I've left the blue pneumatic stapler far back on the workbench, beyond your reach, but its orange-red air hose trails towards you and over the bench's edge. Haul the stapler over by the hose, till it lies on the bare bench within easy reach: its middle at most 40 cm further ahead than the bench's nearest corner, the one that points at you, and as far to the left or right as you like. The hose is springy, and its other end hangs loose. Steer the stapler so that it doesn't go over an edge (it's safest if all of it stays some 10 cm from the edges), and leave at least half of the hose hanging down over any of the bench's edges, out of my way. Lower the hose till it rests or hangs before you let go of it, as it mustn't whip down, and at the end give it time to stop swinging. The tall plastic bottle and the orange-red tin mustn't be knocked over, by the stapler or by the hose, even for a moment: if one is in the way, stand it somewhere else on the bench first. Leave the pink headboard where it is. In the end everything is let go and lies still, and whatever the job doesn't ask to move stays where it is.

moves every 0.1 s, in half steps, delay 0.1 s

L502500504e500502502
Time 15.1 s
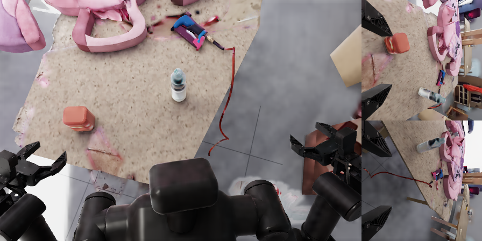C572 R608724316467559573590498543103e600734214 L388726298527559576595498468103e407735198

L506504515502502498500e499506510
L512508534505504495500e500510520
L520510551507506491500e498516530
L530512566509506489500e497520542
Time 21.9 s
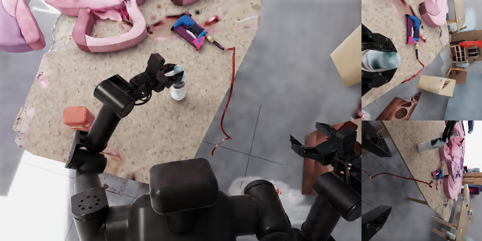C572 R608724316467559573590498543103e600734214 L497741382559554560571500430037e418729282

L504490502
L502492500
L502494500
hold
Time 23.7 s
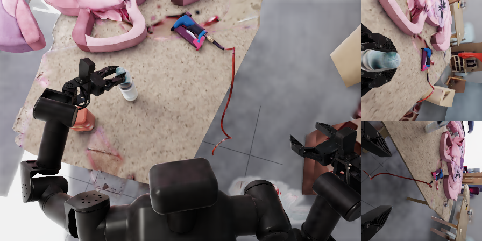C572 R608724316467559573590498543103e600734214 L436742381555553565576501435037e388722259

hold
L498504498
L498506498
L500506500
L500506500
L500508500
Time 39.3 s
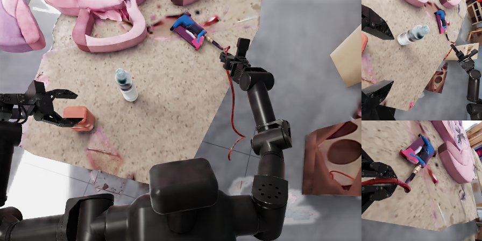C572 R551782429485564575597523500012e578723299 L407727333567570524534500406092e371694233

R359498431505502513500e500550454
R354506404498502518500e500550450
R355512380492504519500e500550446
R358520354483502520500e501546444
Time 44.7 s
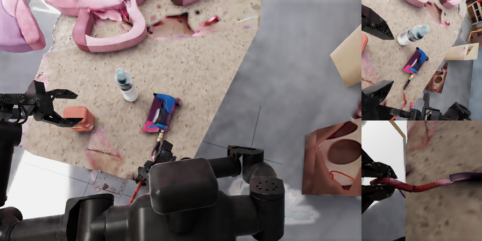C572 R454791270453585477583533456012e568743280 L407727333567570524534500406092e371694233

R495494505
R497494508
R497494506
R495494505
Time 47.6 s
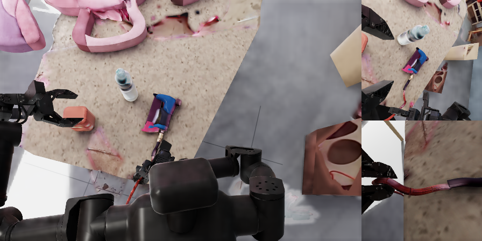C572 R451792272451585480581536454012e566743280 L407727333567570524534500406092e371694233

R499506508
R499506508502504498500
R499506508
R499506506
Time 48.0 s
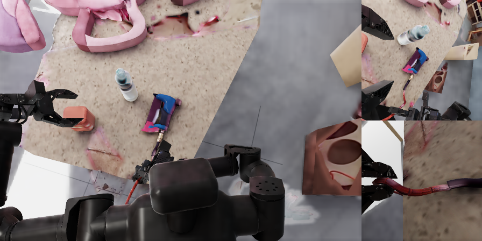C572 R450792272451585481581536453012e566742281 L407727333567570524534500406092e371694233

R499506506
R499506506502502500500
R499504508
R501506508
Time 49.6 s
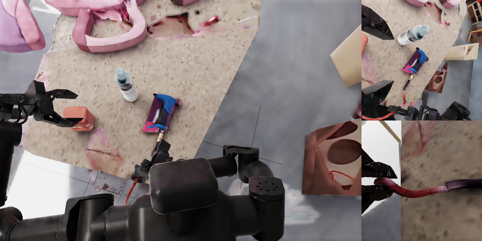C572 R449793273451586483580536452012e564743281 L407727333567570524534500406092e371694233

hold
hold
hold
hold
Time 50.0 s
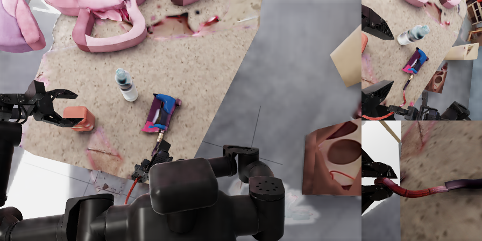C572 R449793274451586483580536452012e564743281 L407727333567570524534500406092e371694233

hold
hold
hold
hold
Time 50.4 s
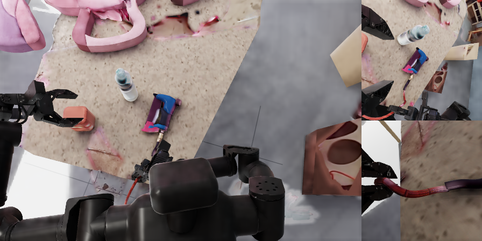C572 R449793274451586483580536452012e564743281 L407727333567570524534500406092e371694233

hold
hold
hold
hold
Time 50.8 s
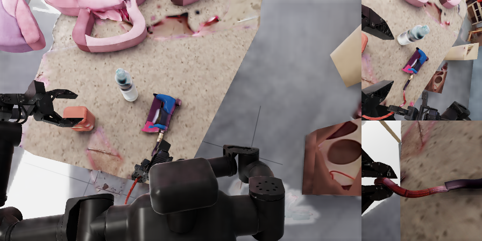C572 R449793274451586483580536452012e564743281 L407727333567570524534500406092e371694233

hold
hold
hold
hold
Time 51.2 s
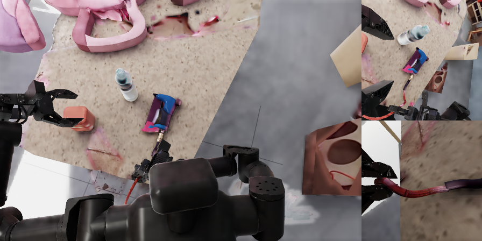C572 R449793274451586483580536452012e564743281 L407727333567570524534500406092e371694233

hold
hold
hold
hold
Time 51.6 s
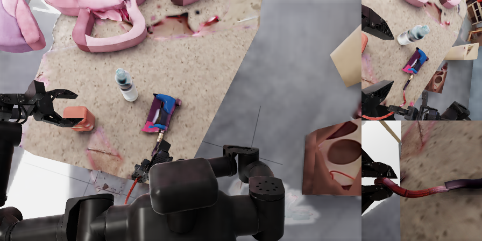C572 R449793274451586483580536452012e564743281 L407727333567570524534500406092e371694233

hold
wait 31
R505498489
R511498477
R511498475
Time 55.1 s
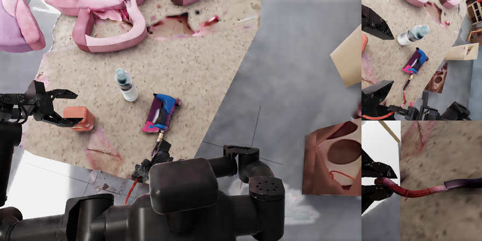C572 R450793274451586484580536451012e565743281 L407727333567570524534500406092e371694233

R504498480498498502514
R500498486500498502506
R499498488
R497498488
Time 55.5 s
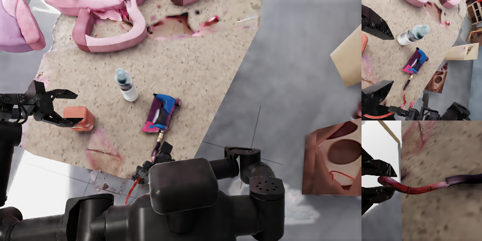C572 R451793272451586485579537451019e566743280 L407727333567570524534500406092e371694233

R497498488
R499498488
R499496492498500500513
R498498496498500500513
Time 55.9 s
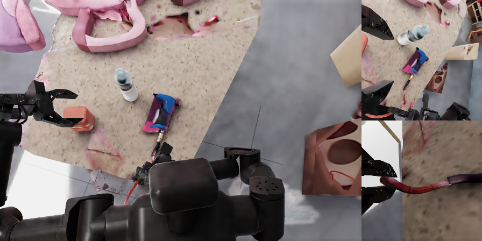C572 R451793271451586484579536451020e566743280 L407727333567570524534500406092e371694233

R498498496500498500510
hold
hold
hold
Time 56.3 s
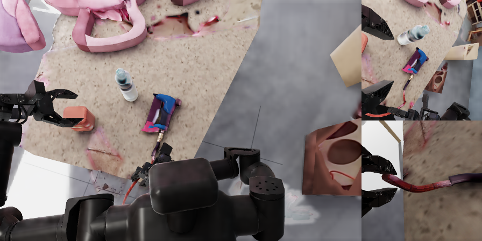C572 R451793271451586484580536452031e566743280 L407727333567570524534500406092e371694233

hold
R500500502500500500531
R500500502500500500531
R500500502500500500523
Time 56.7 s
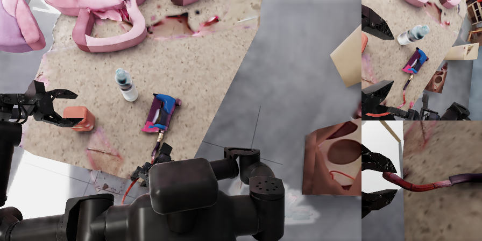C572 R451793271451586484580536452046e566743280 L407727333567570524534500406092e371694233

R500500500500500500509
hold
hold
hold
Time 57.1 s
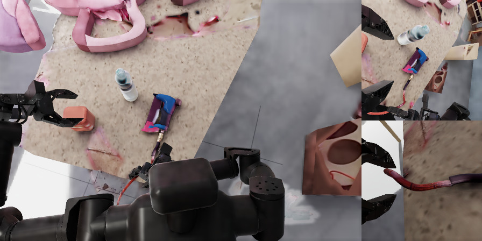C572 R451793271451586484580536452062e566743280 L407727333567570524534500406092e371694233

hold
R513478508500500500506
R525456513500500500506
R537432527500502502514
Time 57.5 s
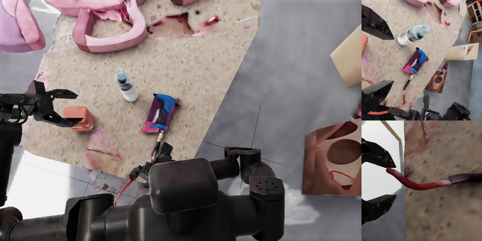C572 R453790271452586483580536452065e567742281 L407727333567570524534500406092e371694233

R543420531500502502511
R543418543502502500511e535460544
R541420547502500500507e532452552
R530436548504500500506
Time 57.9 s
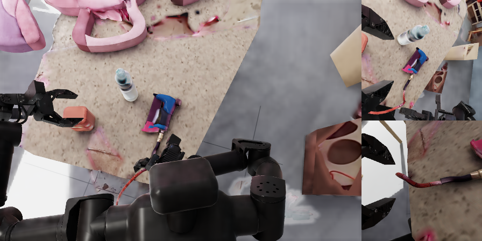C572 R461775276452586482580535451078e573737286 L407727333567570524534500406092e371694233

R522454539
R512478520
R503492508e508484515
Re505488513
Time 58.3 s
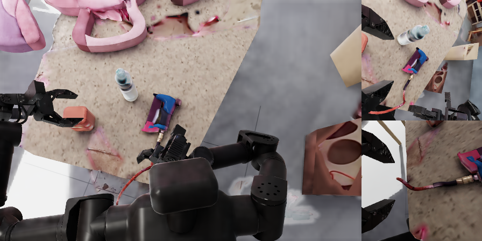C572 R465767282451586483580536451083e576733291 L407727333567570524534500406092e371694233

R503500504
hold
hold
hold
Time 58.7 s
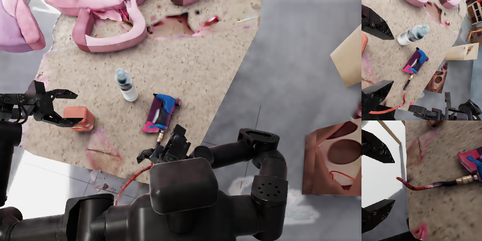C572 R465768283451586483580536452083e577731292 L407727333567570524534500406092e371694233

hold
hold
hold
hold
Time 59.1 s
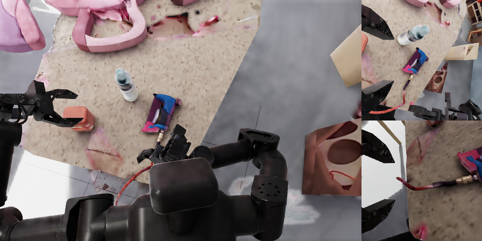C572 R465767283451586483580536452083e577731292 L407727333567570524534500406092e371694233

hold
hold
hold
hold
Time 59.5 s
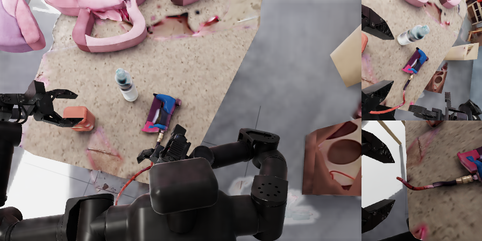C572 R465768283451586483580536452083e577731292 L407727333567570524534500406092e371694233

hold
hold
hold
hold
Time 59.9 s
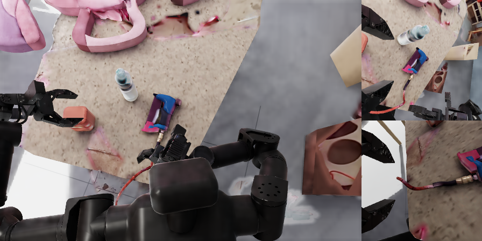C572 R465767283451586483580536452083e577731292 L407727333567570524534500406092e371694233

hold
hold
hold
hold
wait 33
done
